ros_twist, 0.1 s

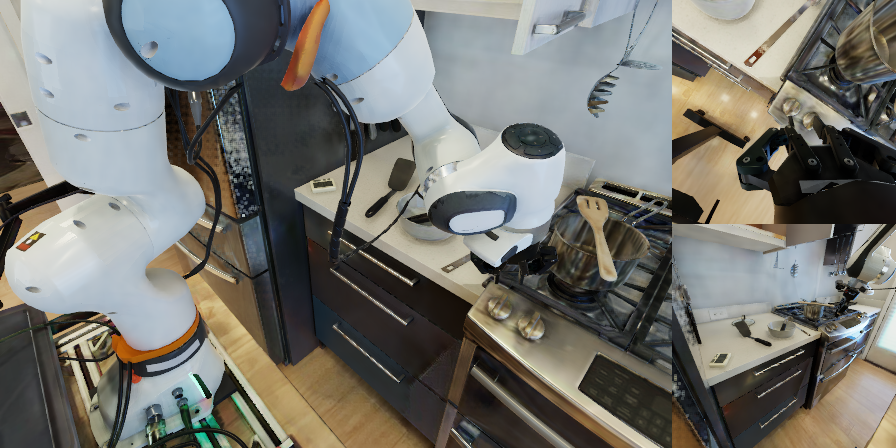R 541 -301 133, 35 4 -94, 56 -81 18, 38. Camera -34 -491 652, 51 62 -60, 76 -65 -3

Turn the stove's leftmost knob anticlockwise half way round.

twist: {linear: {x: -0.016, y: 0.006, z: -0.095}, angular: {x: 0.49, y: 0.05, z: -1.35}}
gripper: {position: 0.038}
